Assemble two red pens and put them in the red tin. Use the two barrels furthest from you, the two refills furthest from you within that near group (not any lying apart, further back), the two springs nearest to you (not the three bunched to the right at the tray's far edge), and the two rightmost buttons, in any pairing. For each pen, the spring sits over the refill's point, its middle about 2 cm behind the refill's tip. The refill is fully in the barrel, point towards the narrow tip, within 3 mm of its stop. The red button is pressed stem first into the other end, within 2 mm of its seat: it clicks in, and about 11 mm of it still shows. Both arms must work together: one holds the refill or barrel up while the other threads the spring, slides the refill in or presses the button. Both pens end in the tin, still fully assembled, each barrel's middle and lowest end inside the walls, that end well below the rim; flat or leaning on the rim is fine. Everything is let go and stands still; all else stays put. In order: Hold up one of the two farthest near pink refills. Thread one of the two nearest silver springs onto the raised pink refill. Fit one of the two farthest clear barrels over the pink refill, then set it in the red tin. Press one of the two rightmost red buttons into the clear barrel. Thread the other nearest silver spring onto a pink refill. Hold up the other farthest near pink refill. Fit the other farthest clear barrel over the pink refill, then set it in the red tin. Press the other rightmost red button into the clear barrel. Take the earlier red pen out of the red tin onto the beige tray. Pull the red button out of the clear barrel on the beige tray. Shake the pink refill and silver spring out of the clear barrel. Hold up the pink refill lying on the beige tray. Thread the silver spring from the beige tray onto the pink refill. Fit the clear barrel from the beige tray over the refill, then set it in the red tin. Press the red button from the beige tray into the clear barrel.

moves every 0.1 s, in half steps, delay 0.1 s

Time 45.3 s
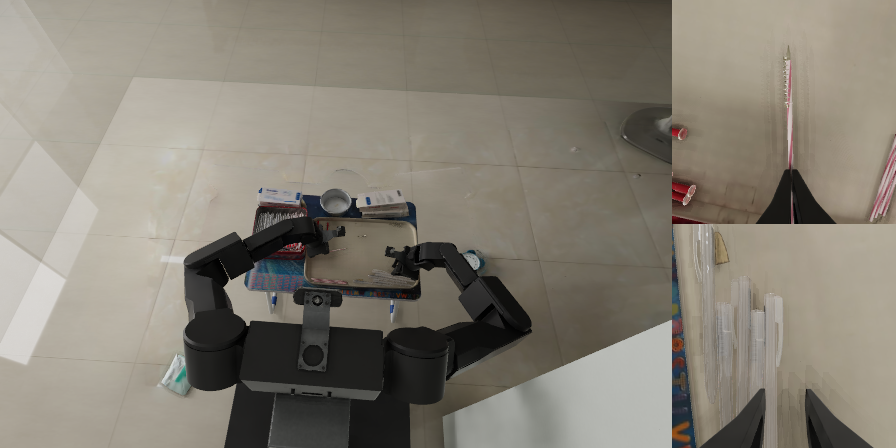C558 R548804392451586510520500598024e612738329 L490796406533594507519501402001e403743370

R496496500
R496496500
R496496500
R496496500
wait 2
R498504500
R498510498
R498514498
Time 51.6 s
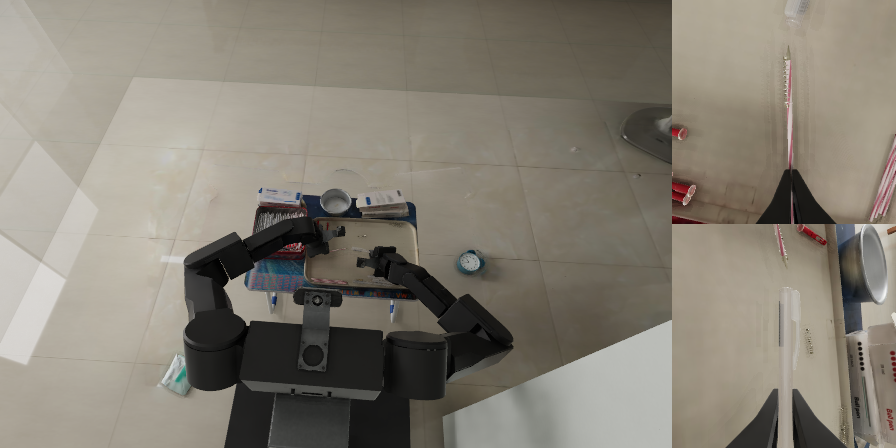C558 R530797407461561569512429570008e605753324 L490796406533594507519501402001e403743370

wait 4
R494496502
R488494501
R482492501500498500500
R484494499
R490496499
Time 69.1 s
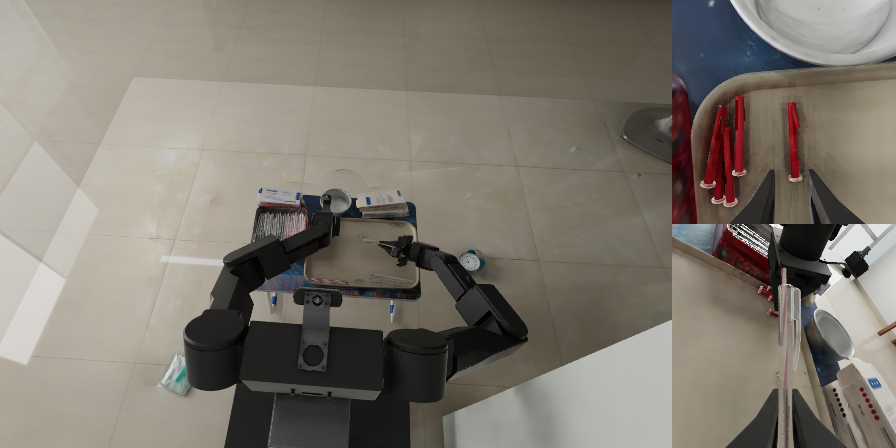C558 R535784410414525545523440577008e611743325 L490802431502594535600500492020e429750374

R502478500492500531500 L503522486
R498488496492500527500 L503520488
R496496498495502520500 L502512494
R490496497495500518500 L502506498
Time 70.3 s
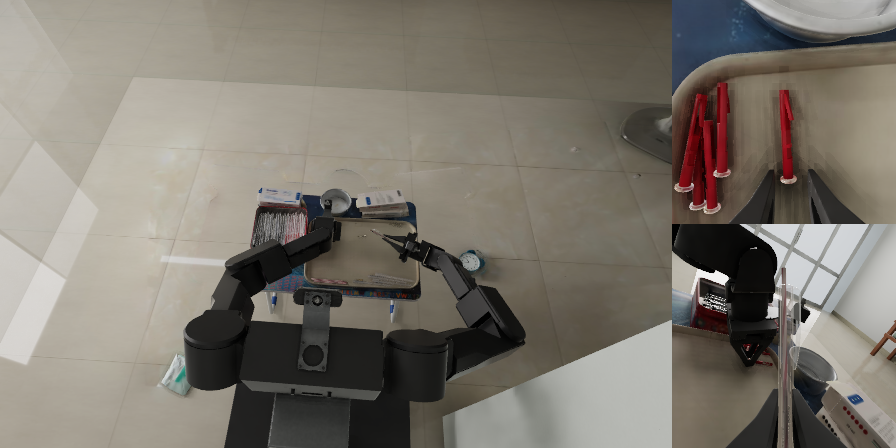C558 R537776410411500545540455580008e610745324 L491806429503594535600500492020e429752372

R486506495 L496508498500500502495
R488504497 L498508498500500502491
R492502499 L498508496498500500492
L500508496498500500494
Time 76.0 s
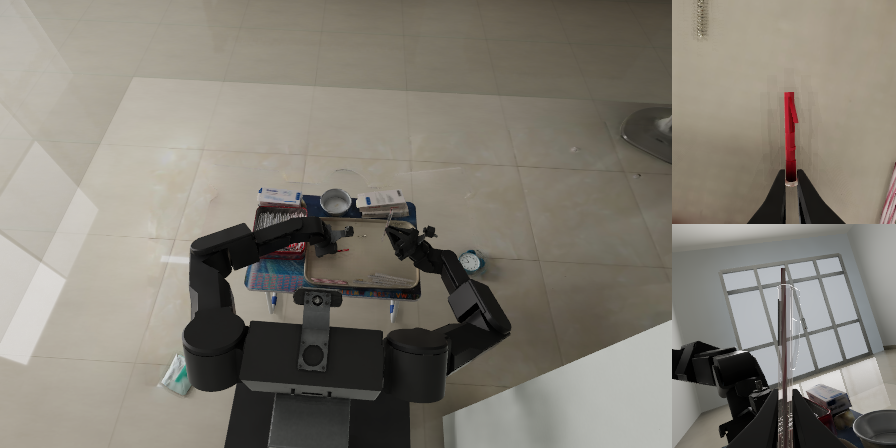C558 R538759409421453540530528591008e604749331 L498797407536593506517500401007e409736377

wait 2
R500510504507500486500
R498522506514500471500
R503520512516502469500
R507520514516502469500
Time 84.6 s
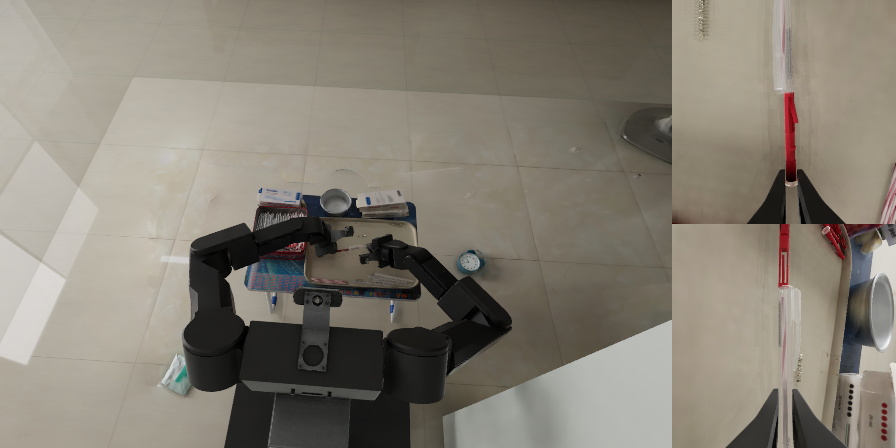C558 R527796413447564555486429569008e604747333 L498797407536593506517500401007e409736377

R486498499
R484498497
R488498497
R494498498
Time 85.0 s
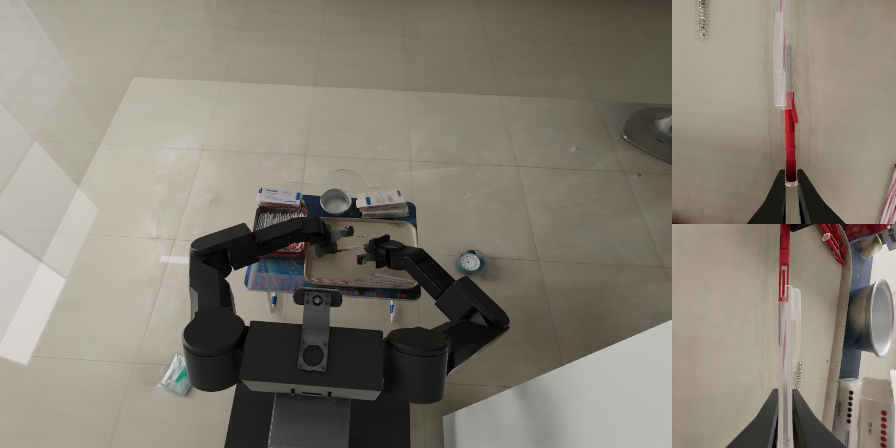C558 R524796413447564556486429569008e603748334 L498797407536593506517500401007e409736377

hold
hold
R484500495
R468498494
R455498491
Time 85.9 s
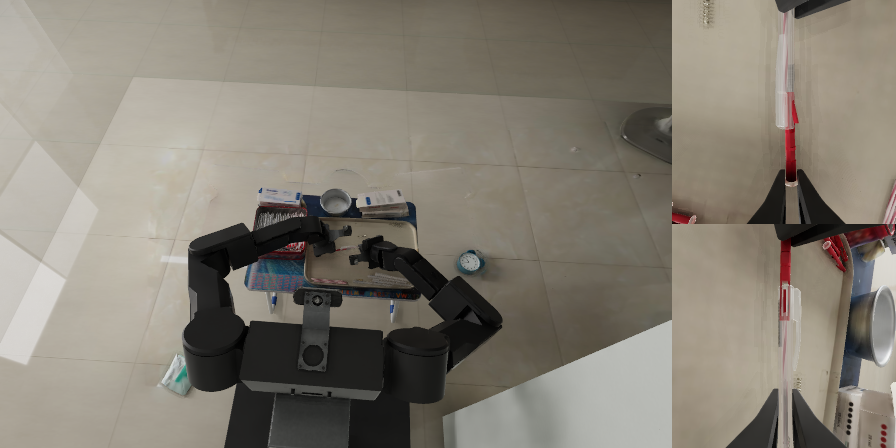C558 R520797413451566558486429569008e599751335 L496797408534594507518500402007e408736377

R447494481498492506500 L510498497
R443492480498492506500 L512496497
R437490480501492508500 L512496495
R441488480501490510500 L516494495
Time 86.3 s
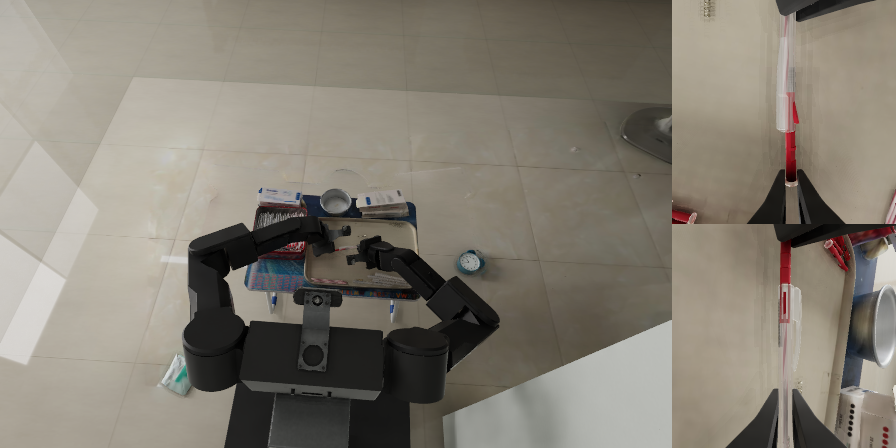C558 R518798413453566558487429569008e598752336 L495798408534594507518500402007e408735376

R451490479499490508500 L514494495
R459490483500490506500 L516494495
R467488484501490508500 L516494495
R473488486500490506500 L516494495
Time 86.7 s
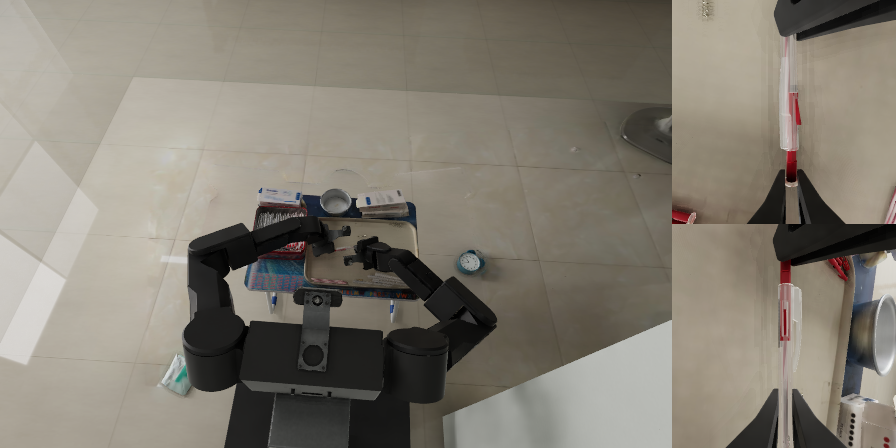C558 R516798412452566558487429569008e597753336 L495798408534594506518500402007e408735376

R477490487500492506500 L516494495
R483488489500494504500 L516494497
R491490491500494504500 L516494497
R493490492500494504500 L514496497
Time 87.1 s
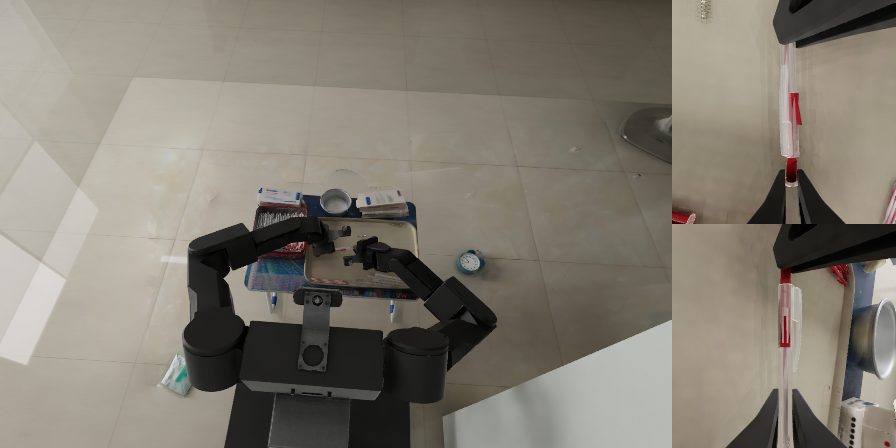C558 R515798412450565557487429570008e597753336 L495798408534594506517500402007e408735376

R493490492502494502500 L512496497
R491490493 L510496497
R491492493 L510496499
R491492493 L508496497
R489492493 L508496497
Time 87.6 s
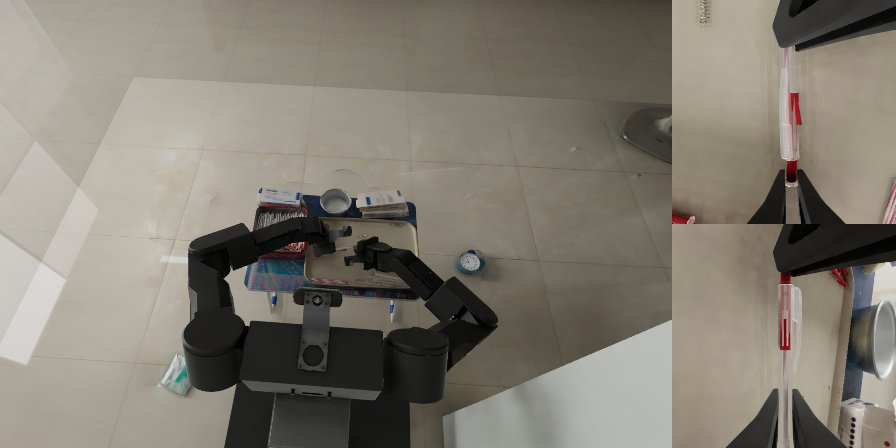C558 R516797412449565557486429569008e597752336 L496797408534594506517500402007e408736377

R489492493 L506498500
R488492495 L504498500
R488492495 L504498500
R488492495 L504498500
R488492495 L504498500
R488492495
R490492495
R490492497
R484494495
R476494494
R471494492
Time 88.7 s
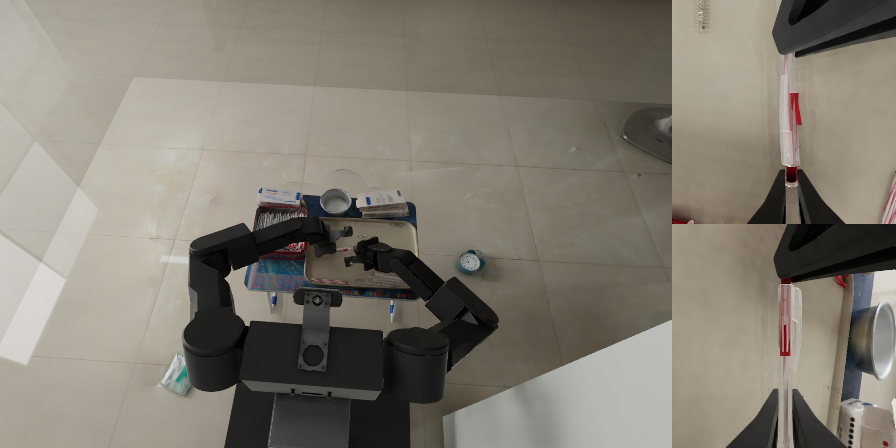C558 R516797411450565557486429569008e598752336 L497797407535594506517500401007e409736377

R465494492
R466494494498496504500
R466494494498496506500
R468494494498496506500
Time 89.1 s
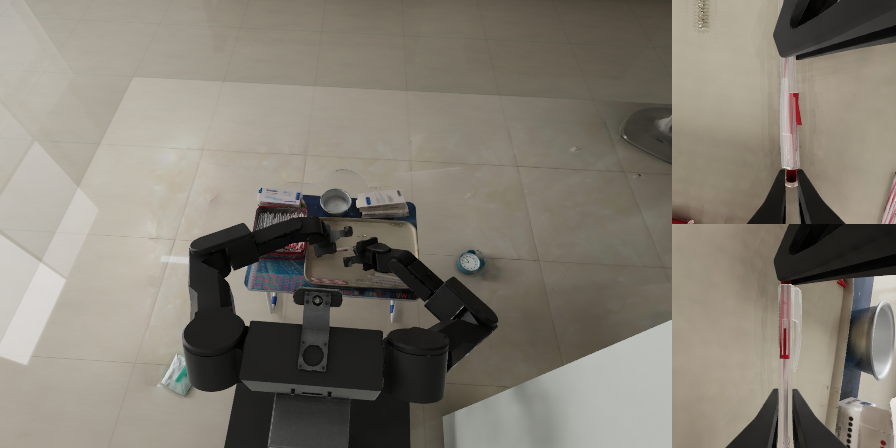C558 R515797411451565557486429569008e597752336 L496797407535594506517500401007e409736377

R474494496500496506500
R480494495500496506500
R484496495498494506500
R484496495498496506500
R484494497
R484494497
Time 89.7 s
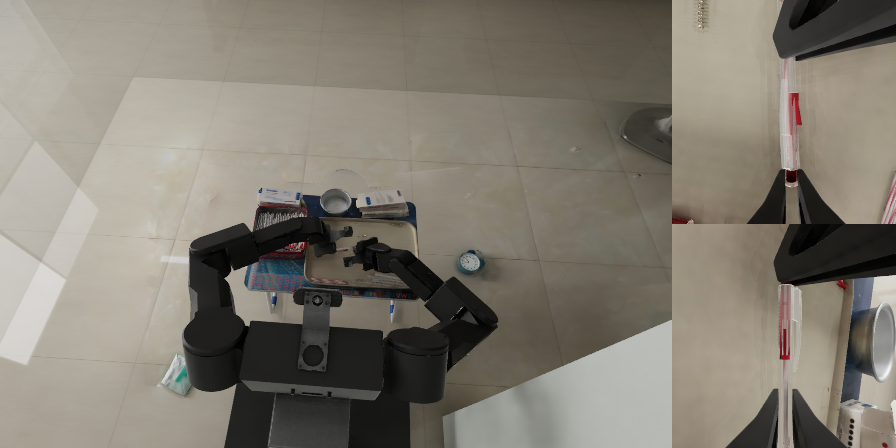C558 R515797411450565557486429569008e597752336 L496797407534594506517500401007e409736377

R484494497
R484494497
R484494497
R484494497
R484494497
R484494497
R484494497
R484494497
R484494495
R484494497
R484494497 L502498500500500498514
R484494497 L502498500500500498512
R486494497 L500498500500500500507
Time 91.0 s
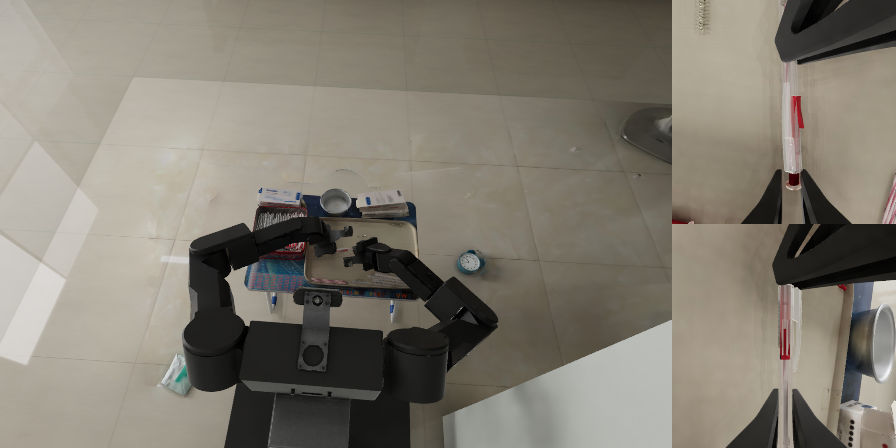C558 R515797411449565556485429569008e597752336 L497797408535594507518500402017e409736377

R486494499
R486494499
R486494499
R486494499 L475482492
R486494499 L453468485
R490496501 L430466477
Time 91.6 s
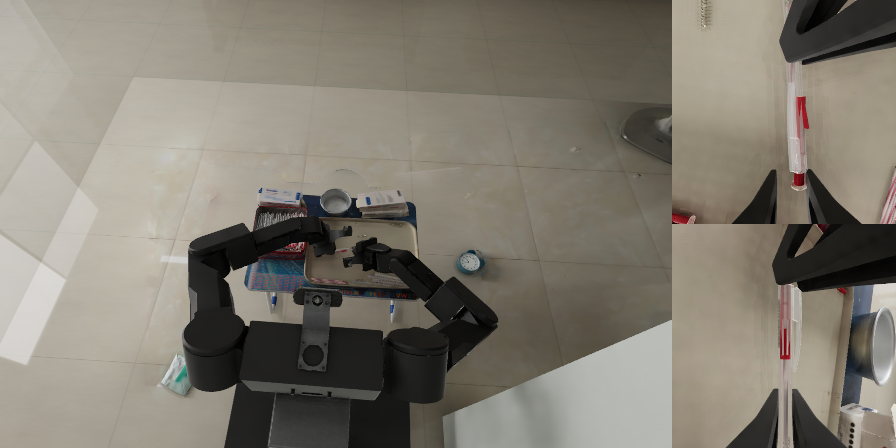C558 R512796410446564555486429569008e597753336 L495794406536593506516500401017e405735375

R508506505 L414476478502500500500
R525512508500504494500 L406490478
R521502511496504504500 L406498474498498504500
R513490511493502516500 L413500464496500502500
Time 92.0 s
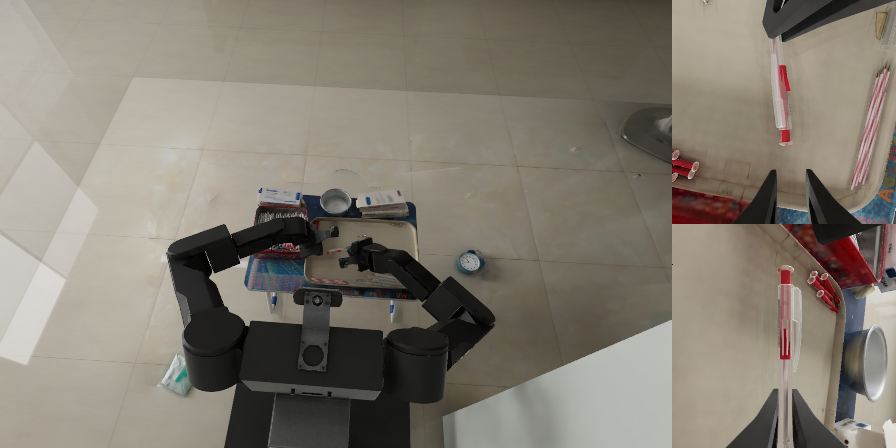C558 R509795409443562554487429569008e596753337 L484788402538592507514502401017e393732371

R515484513493504520500 L407506460496498502500
R523492515497506510500 L428510477e445500458
R523498511495506510500 L430508475496498504500e447500455
R516496507491504517500 L424504469
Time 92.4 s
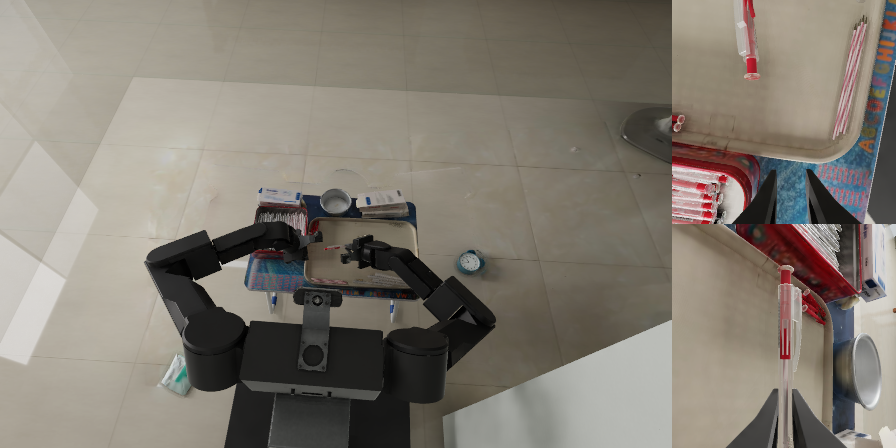C558 R507791409434556551496431572008e597753336 L475787396541591506512501401017e382729363

R519492509491504519500 L401504464498498502500
R523498511495504510500 L418508479498496506500
R523500511495506510500 L428508477498496506500
R519494509493504516500 L432502466
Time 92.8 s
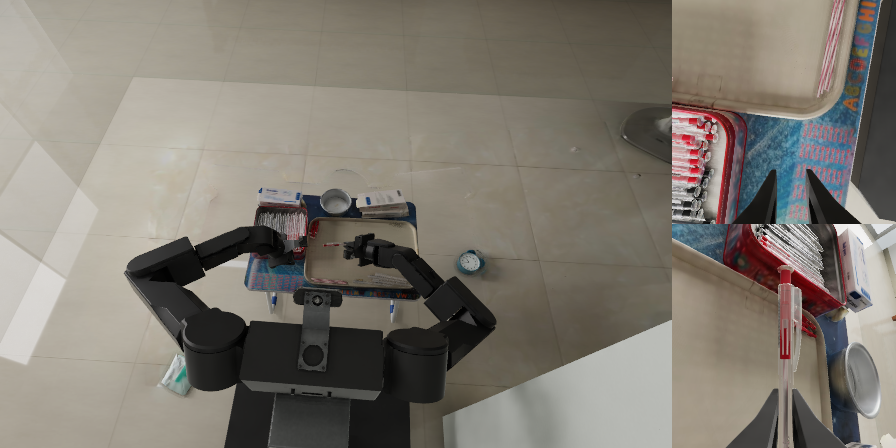C558 R506787410427549548505434575008e597754335 L465786391543590505511501401017e373726356

R517490511493504520500 L403504460496498504500
R521500511495506510500 L418508477496496506500
R519502509495506510500 L428506479498496506500
R512492507491502519500 L428500467
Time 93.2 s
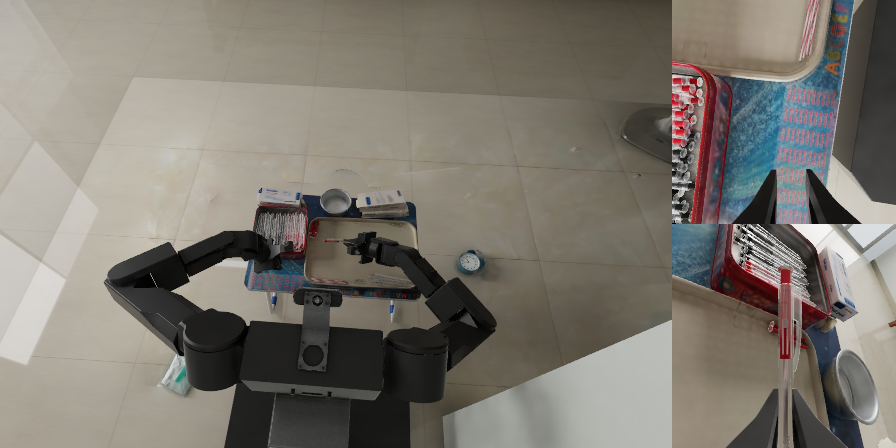C558 R506784411421540546513437577008e597754334 L455784386545589504509500400017e366722348

R513490509491504521500 L401502458498498506500
R515498513495506510500 L420508477499494508500
R509494507493502516500 L455510491499494508500
R503482508490502529500 L482508493
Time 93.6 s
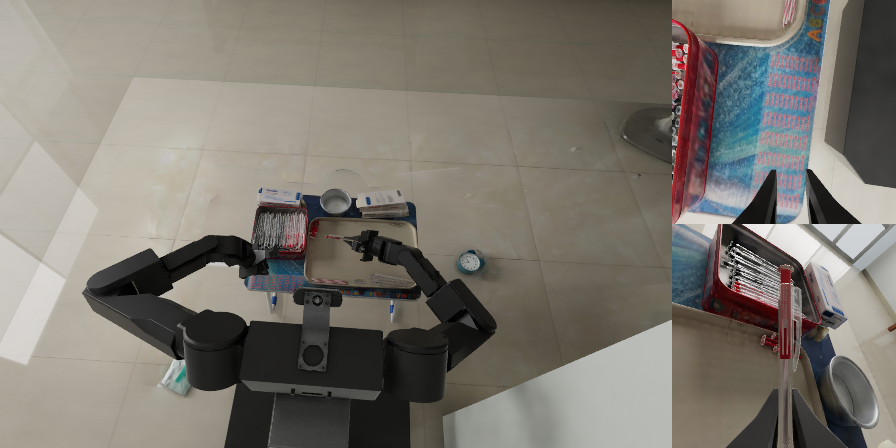C558 R506780411416530544522444580008e597755333 L444784382544590505510501400017e360718342

R503478514488504533500 L482510493
R497480512486502535500 L482510493
R495480512488502535500 L482510493
R497480514488502535500 L484506495
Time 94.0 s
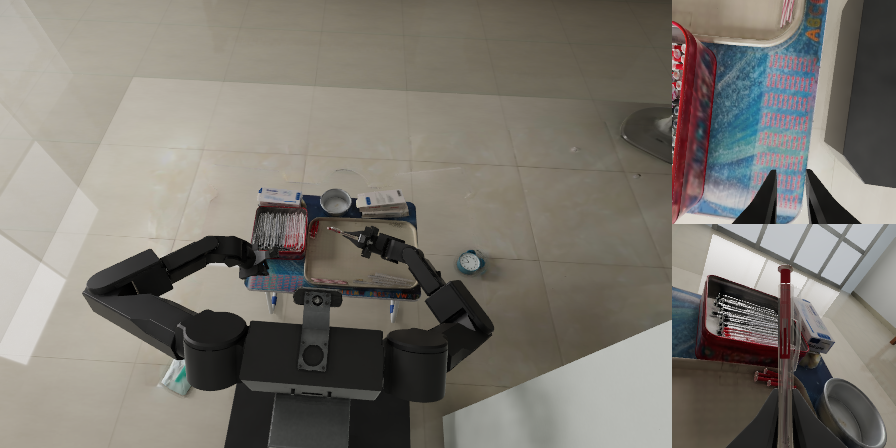C558 R505772413410511543534457583008e595757333 L444784381544590504509500400017e360718342

R497480512486502535500 L488504499
R497480514488502535500 L488504499
R497482510490500531500 L490502499
R497488510490502525500 L494502500
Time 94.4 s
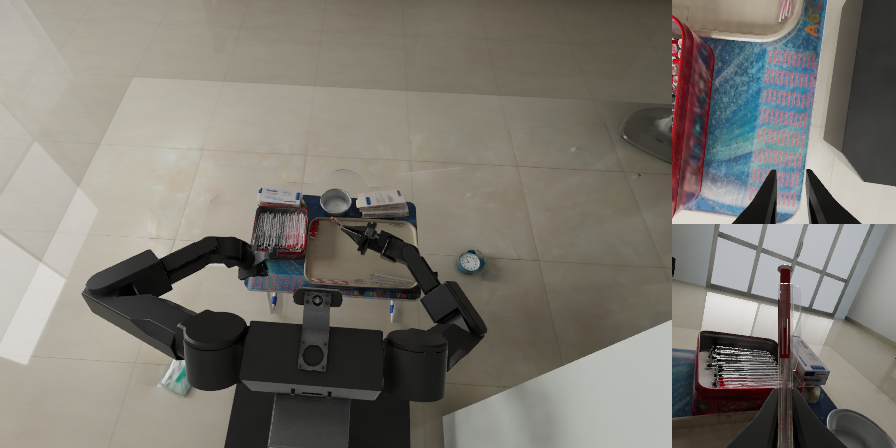C558 R503766414409490541542473587008e592760333 L443784381543590504510500400017e360718341

R499490510491502521500e480522495
R500500506493502512500
R501500508495502512500
R502496506495502514500
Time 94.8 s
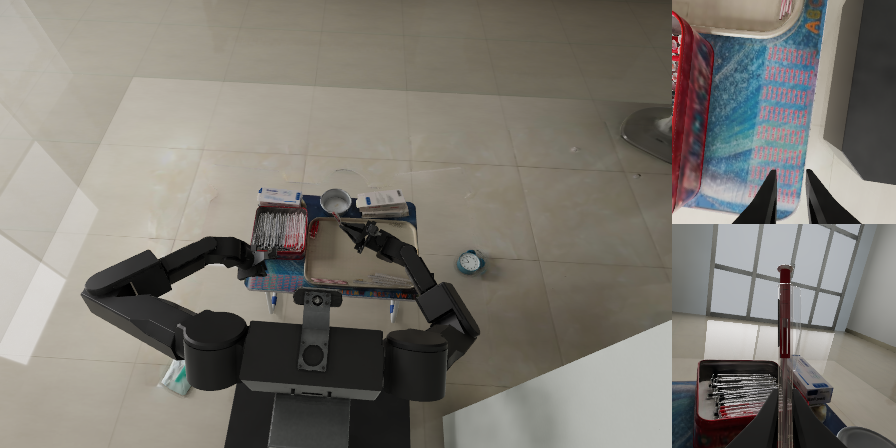C558 R502763414411481541544481588008e589763333 L443784381542590504510500401017e360718341

R501494508493502516500
R498496506493500516500
R498498506493502512500
R502504506494502506500
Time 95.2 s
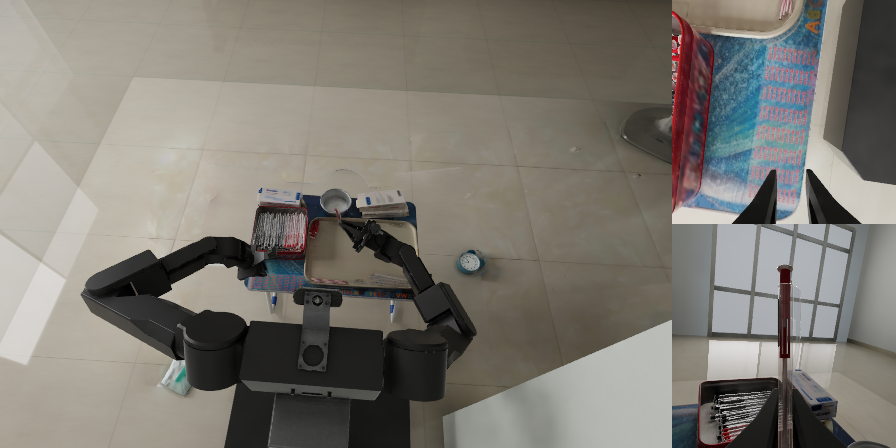C558 R502760415413473542546490588008e587764333 L443784381542590504510500401017e360718341

R502506502
R502508504
R502508504
R502506504
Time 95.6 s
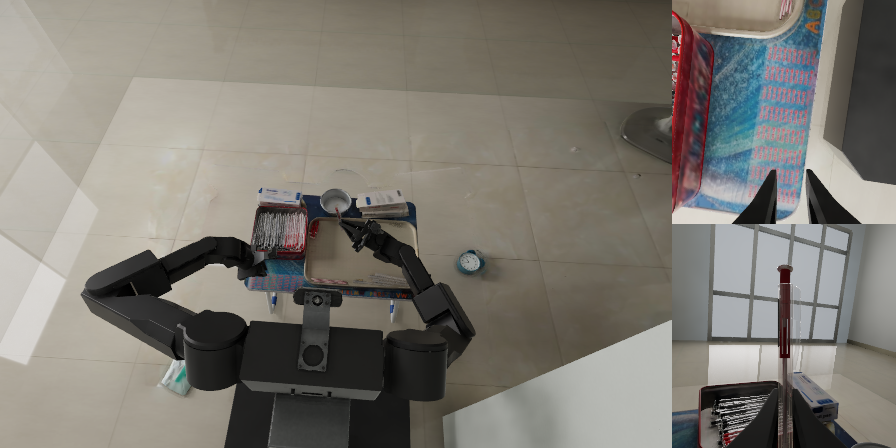C558 R502760415413473542546490588008e587765333 L443784381542590504510500401017e360718341

R502506502
hold
hold
hold
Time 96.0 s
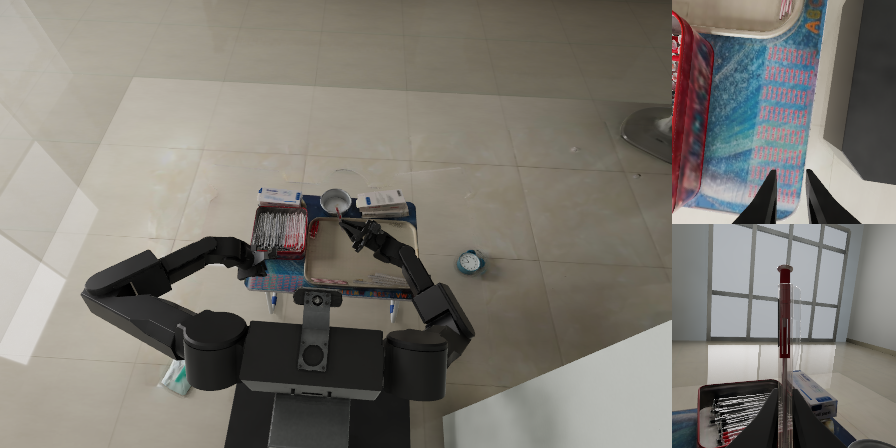C558 R502761415414473543546491588008e586765333 L443784381542590504510500401017e360718341

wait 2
R476510506491502487500
R453520511482504473500
R434510504484500473500
R428498499486496473500
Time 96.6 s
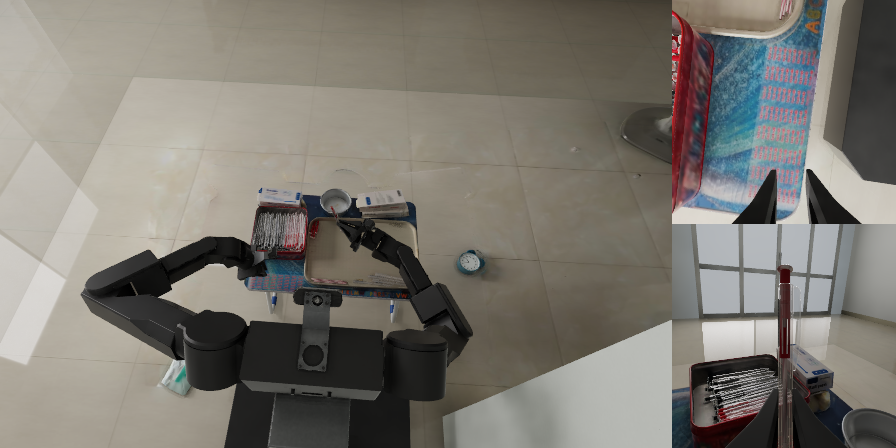C558 R497768418413494549549495587008e584766334 L443784381542590504510500401017e360718341

R428496503486498473500
R433486510490500473500
R430484509488498473500
R430488507488496473500
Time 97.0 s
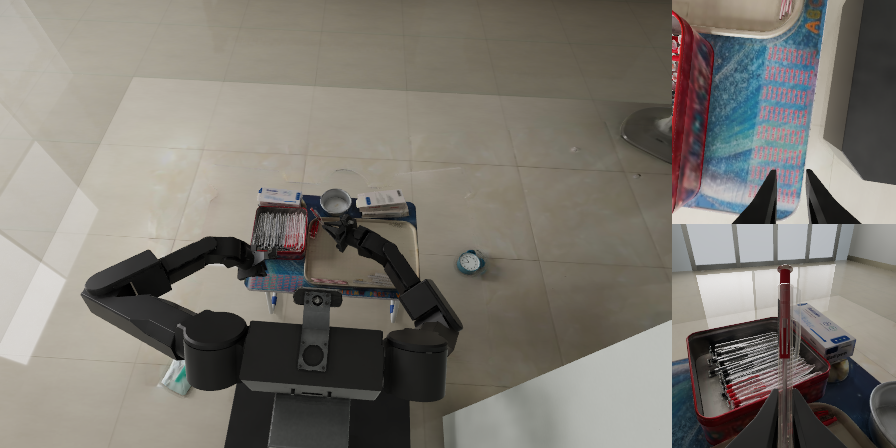C558 R485774420416522550550498586008e577766339 L443784381542590504510500401017e360718341

R432490508488498473500
R433492510486500471500
R433494510486498471500
R433496512486498473500
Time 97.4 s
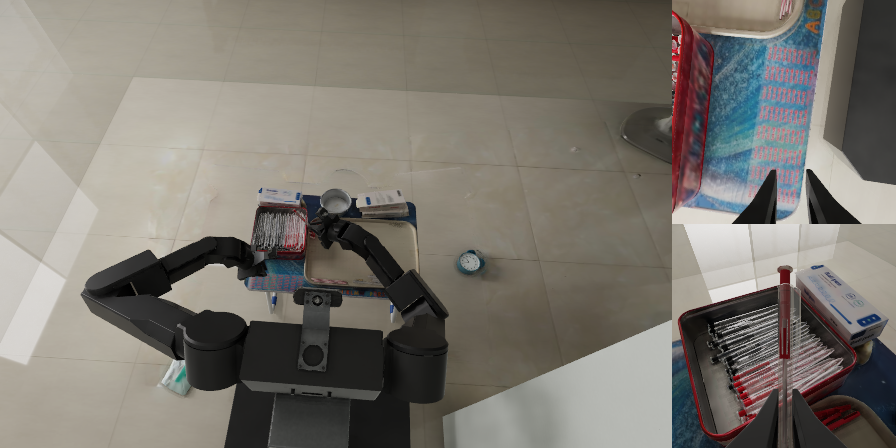C558 R473777421424547545550499586008e566765348 L443784381542590504510500401017e360718341

R439504518484502471500e429480551
R441512518484502469500
R439510520484502469500
R443508522484502467500
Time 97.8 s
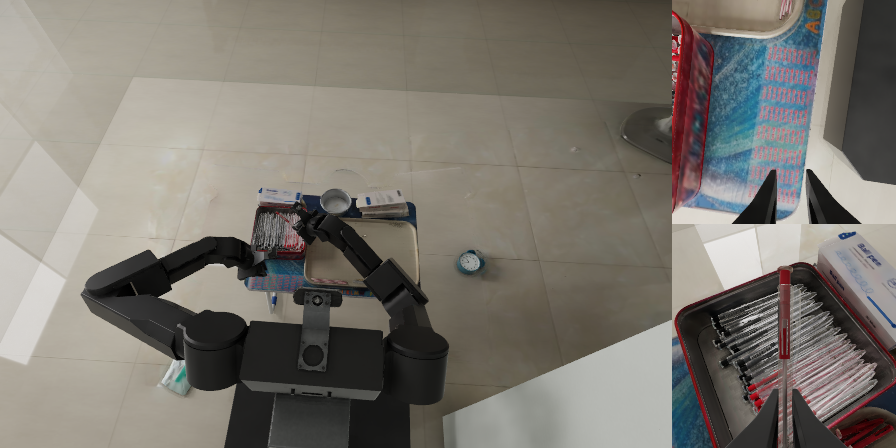C558 R460781422437568537552502586008e552761357 L443784381542590504510500401017e360718341

R447510523486502467500
R447516521484502467500
R461528521486504473500
R471534522491504479500
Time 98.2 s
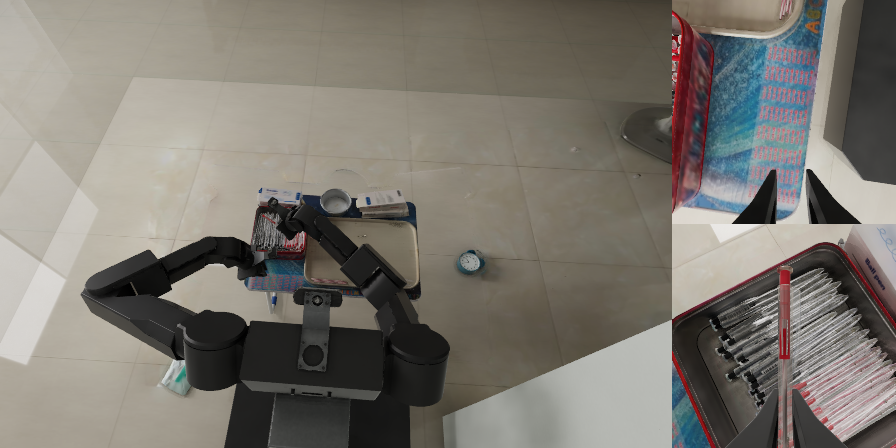C558 R449785424452584527553502585008e538754365 L443784381542590504510500401017e360718341

R493544516497502484500e473468520
R503540516501502490500e491476515
R511530515504500494500
R511512515
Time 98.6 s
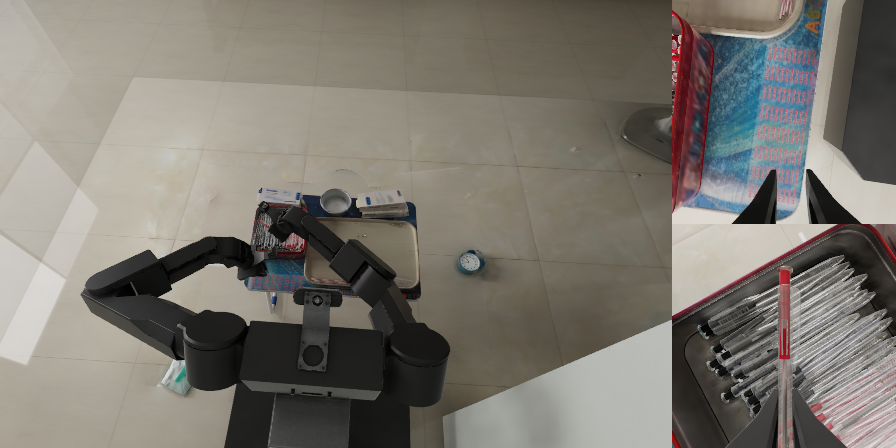C558 R447795424458587525554502584008e531750367 L443784381542590504510500401017e360718341

R509508511
R505508510
R507512510
R505512508e501484510
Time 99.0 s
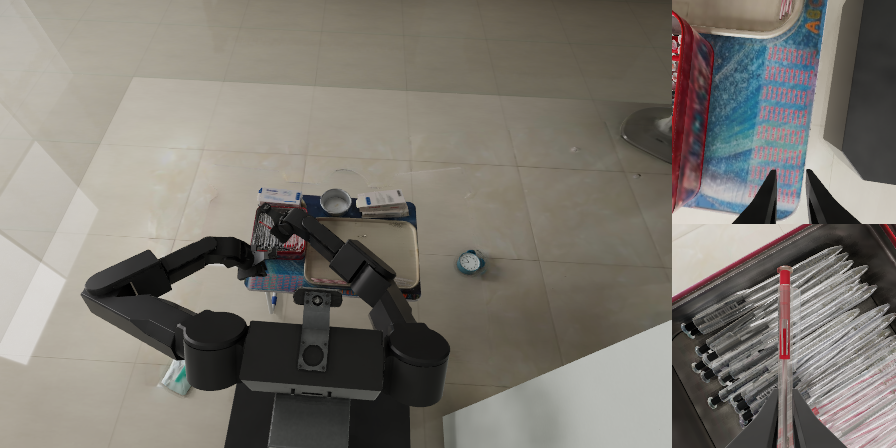C558 R447797425458587526554502584008e531750367 L443784381542590504510500401017e360718341

R502510506e501482512
R509506509504500496500
R513502519
R513500517
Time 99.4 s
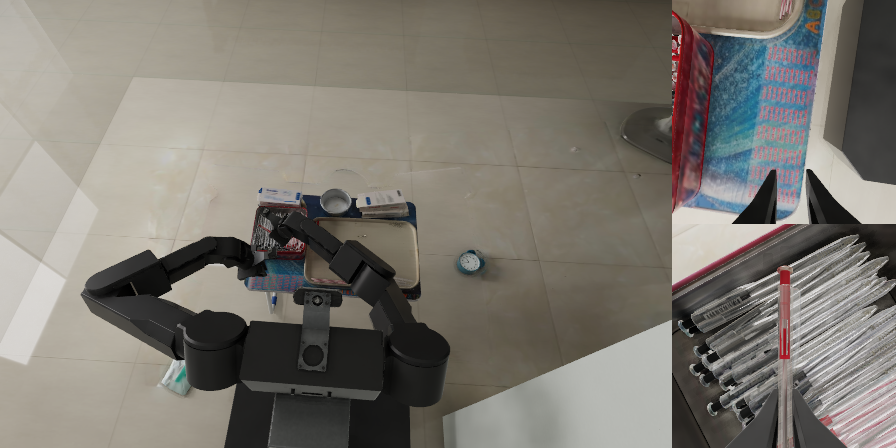C558 R446800424457587526554502584008e531750367 L443784381542590504510500401017e360718341

R513500513
R513498513
R511498511
R511500511
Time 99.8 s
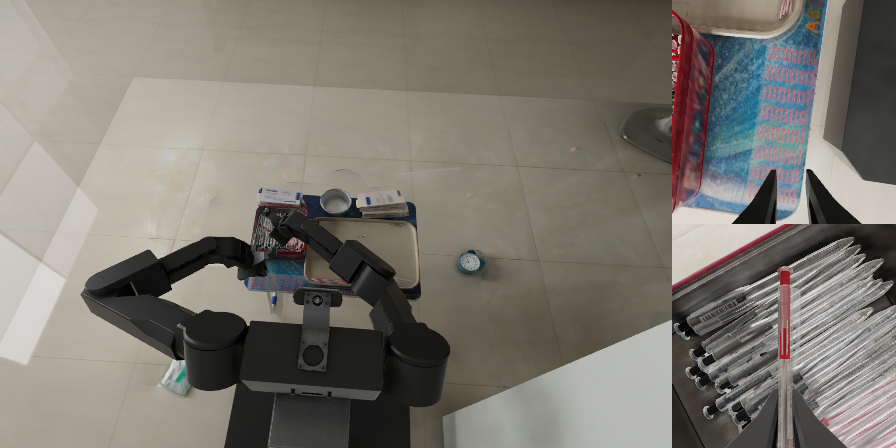C558 R446800424457586526554502584008e531749368 L443784381542590504510500401017e360718341

R511498511
R511498509
R507496508
R502494506
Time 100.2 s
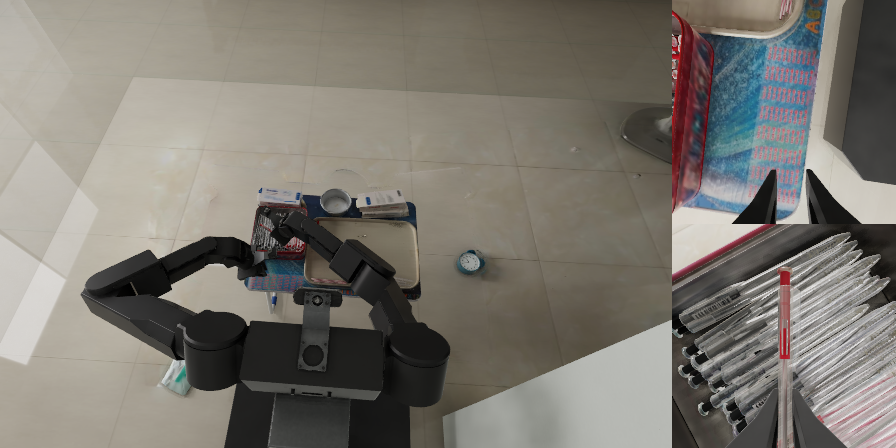C558 R447801425458587526554501584008e531749368 L443784381542590504510500401017e360718341

R502494504
R500496502
hold
hold
